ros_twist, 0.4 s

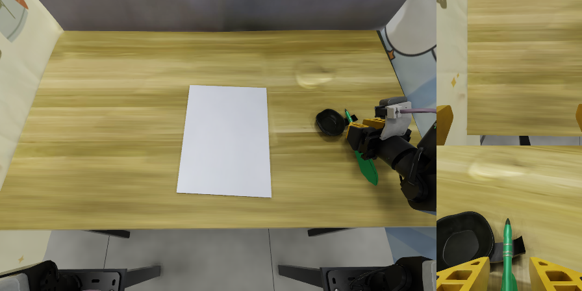R 344 -331 40, 86 19 -48, 23 -97 2, 29. L 273 351 317, 49 3 -87, 1 -100 -3, 94. Camera 62 14 539, 42 -1 -91, -1 -100 1

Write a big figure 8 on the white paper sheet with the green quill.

right_twist: {linear: {x: -0.006, y: 0.002, z: -0.019}, angular: {x: 0.01, y: 0.06, z: 0.01}}
right_gripper: {position: 0.028}
left_twist: {linear: {x: 0.000, y: 0.000, z: 0.000}, angular: {x: 0.00, y: 0.00, z: 0.00}}
left_gripper: {position: 0.094}
